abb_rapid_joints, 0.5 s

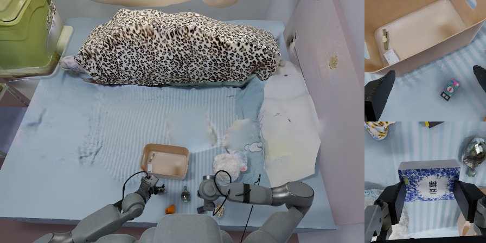R joints 1 45 -61 129 -37 6 -87, 289 -106 157, 16 -1 -99, -3 100 -1, 54. L joints 66 -24 6 -137 -71 41 -41, 348 168 172, 54 -19 -82, -45 -89 -9, 87. Camera 49 10 1413, 48 2 -88, 4 -100 0
T_ROB_R: MoveAbsJ [0.9,44.5,-60.9,128.6,-36.7,5.9,-87.4], vmax, fine, tool0;
T_ROB_R: g_MoveTo 53.7;
T_ROB_L: MoveAbsJ [65.5,-24.5,5.9,-137.3,-71.2,41.0,-40.8], vmax, fine, tool0;
T_ROB_L: g_MoveTo 87.4;

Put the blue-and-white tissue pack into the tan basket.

T_ROB_R: MoveAbsJ [17.2,56.9,-65.1,110.0,-28.4,44.9,-77.1], vmax, fine, tool0;
T_ROB_R: g_MoveTo 36.8;
T_ROB_L: MoveAbsJ [31.7,-21.4,42.3,-136.1,-81.3,41.5,-45.4], vmax, fine, tool0;
T_ROB_L: g_MoveTo 79.7;
